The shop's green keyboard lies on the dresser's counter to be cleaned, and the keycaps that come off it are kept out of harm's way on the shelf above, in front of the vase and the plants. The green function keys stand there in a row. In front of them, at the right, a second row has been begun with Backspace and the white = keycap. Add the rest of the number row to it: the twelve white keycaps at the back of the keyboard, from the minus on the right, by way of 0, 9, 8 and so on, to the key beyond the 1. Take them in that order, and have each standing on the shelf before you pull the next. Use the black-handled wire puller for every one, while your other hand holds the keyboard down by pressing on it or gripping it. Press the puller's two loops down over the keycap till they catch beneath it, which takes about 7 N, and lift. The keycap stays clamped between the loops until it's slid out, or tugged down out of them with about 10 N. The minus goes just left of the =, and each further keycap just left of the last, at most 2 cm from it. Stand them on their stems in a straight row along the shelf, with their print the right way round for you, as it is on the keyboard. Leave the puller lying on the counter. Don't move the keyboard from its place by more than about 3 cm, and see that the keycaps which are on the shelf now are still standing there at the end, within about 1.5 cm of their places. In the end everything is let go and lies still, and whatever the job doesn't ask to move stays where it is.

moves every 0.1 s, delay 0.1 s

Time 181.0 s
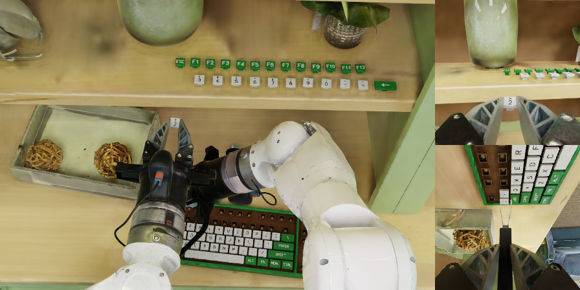C558 R482771388428568510486499401014e545677314 L489711389509508599600501491015e423748288

R496506500 L505481531497497499490
R497504500 L503488520
R498501500 L502493517499499499490
L501498518498499499490e503487513
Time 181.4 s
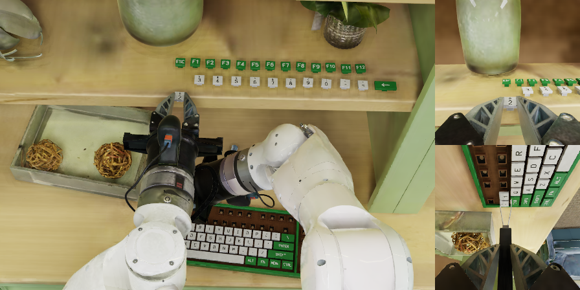C558 R481773388428568510486499401014e545679315 L491707399506513599600500494015e430744296

L500498517497498499490e502486513
L499498513
L500498511499499500490
L501499509
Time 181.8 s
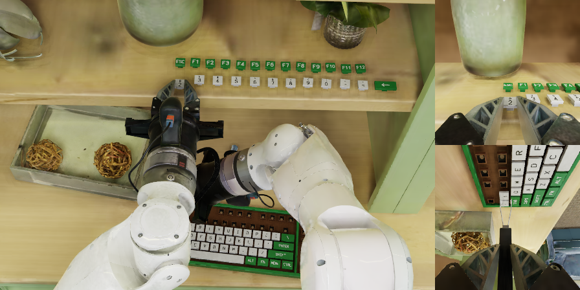C558 R481773388428568510486499401014e544679315 L491708405504517599600500496015e431740300

L502497506
L501500503
L501502502e495495502
L501505502e494495502
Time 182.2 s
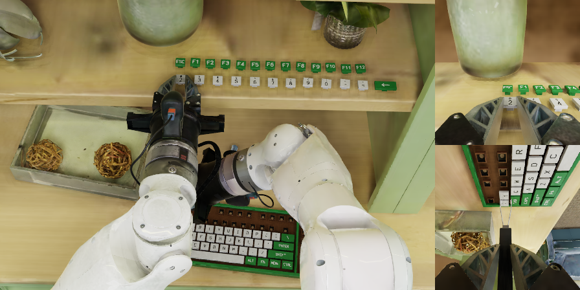C558 R481773388428568510486499401014e544679315 L492708408504517598600499496015e432739301

L498504502
L498503501
L499503501
L499503501
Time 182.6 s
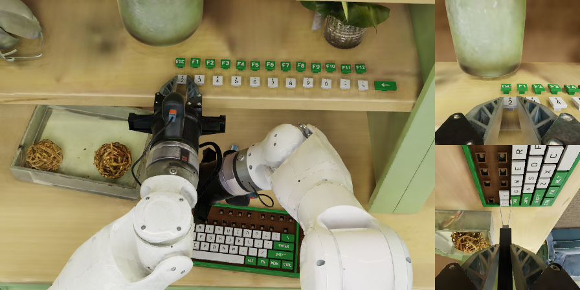C558 R481773388428568510486499401014e544679315 L492709408504516599600499496014e430738301

L499503501
L499503501
L499503500
L499503500
L499503500
L499503500499499501514
L499503500499499501508
L500502500
L501497500
L501497500
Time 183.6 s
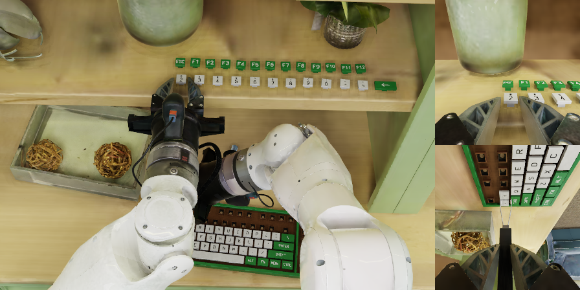C558 R481773388428568510486499401014e544679315 L491710408503518598600500497022e431738301

L500498500
L499495496
L499492491
L501492482502502499500
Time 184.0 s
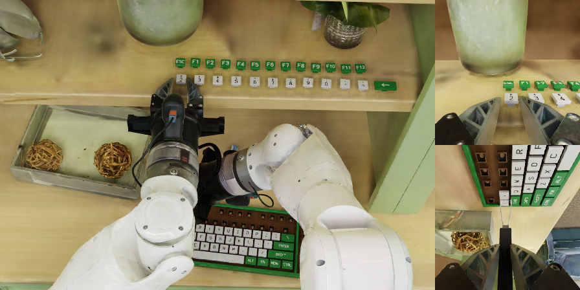C558 R481773388428568510486499401014e544679315 L491709407503518598600500497022e430738300

L501496475504503499500
L496504470505502500500
L494509466505503500500
L495510468505503501500
